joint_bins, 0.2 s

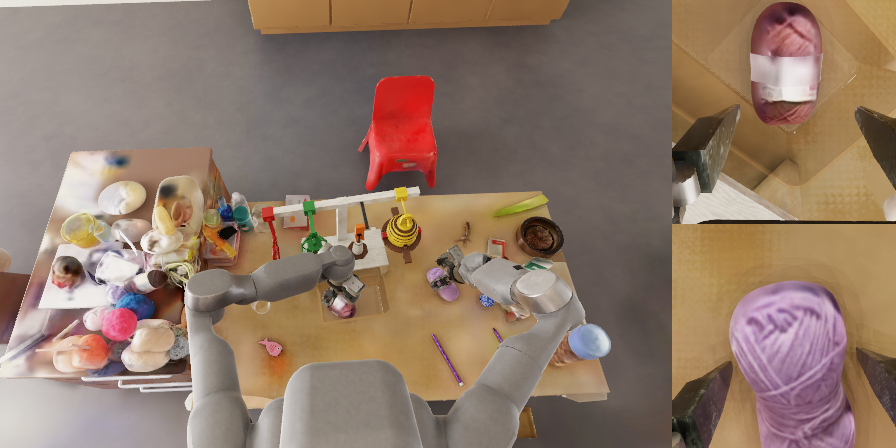R joints 22 44 -114 66 96 -17 -12, 515 -386 30, 22 13 -97, 51 -86 0, 84. L joints -11 -74 71 -80 6 21 68, 438 -3 126, -2 -1 -100, -73 68 1, 75. Camera 32 10 1451, 46 -1 -89, -4 -100 -1

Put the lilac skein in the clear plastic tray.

128 128 128 128 126 128 127 222 128 128 128 128 128 128 128 219
